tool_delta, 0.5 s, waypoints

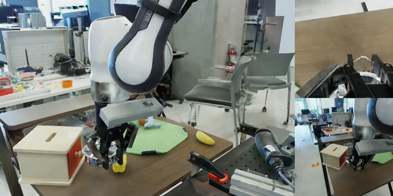R -86 351 574, -1 100 1, -81 0 -59, 37. Camera 448, 0 30 95, 100 0 0

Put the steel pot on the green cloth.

R503495491501502499463
